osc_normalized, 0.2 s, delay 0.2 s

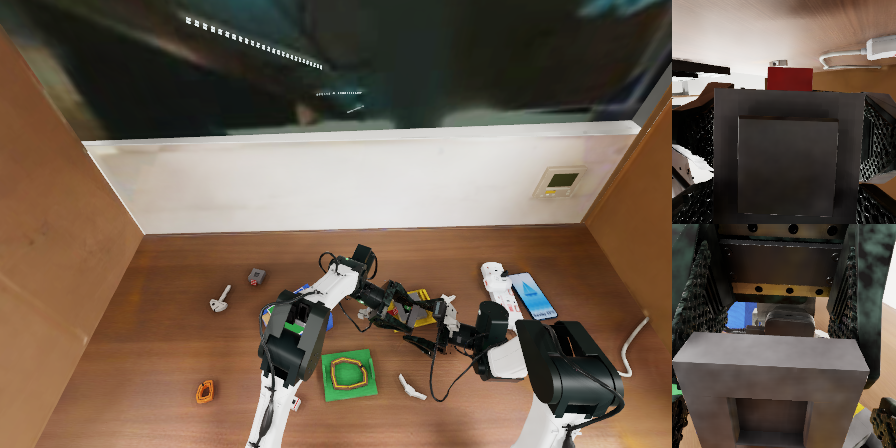R 346 -110 100, 40 91 -15, 92 -38 14, 87. L 346 -93 127, -35 -87 -35, 91 -41 10, 60. Camera -49 68 882, 69 2 -72, 0 -100 -3

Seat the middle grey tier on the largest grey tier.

[-0.002, 0.002, -0.004, 0.001, 0.000, -0.001, -1.00, 0.000, 0.000, 0.000, 0.000, 0.000, 0.000, -0.10]
